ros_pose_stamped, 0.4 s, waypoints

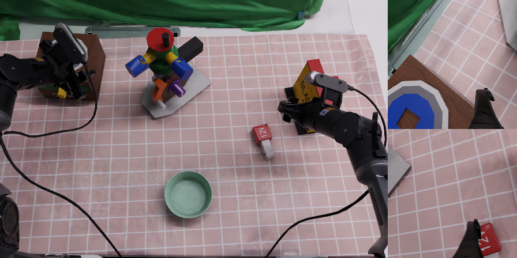R 364 -247 162, 55 23 -80, -8 -94 -33, 63. L 442 246 210, 56 -39 -74, -77 -58 -27, 34. Camera 10 -3 912, 37 -1 -93, 1 -100 1
right_pose: {position: {x: 0.3639, y: -0.2474, z: 0.1620}, orientation: {x: -0.944, y: 0.088, z: -0.280, w: 0.149}}
right_gripper: {position: 0.0626}
left_pose: {position: {x: 0.4425, y: 0.2457, z: 0.2097}, orientation: {x: 0.813, y: -0.456, z: 0.362, w: 0.034}}
left_gripper: {position: 0.0336}

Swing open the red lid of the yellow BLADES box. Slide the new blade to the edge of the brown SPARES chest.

right_pose: {position: {x: 0.3744, y: -0.2873, z: 0.2120}, orientation: {x: -0.916, y: 0.173, z: -0.296, w: 0.210}}
right_gripper: {position: 0.0572}
left_pose: {position: {x: 0.4722, y: 0.2760, z: 0.1897}, orientation: {x: 0.791, y: -0.536, z: 0.293, w: -0.029}}
left_gripper: {position: 0.0195}
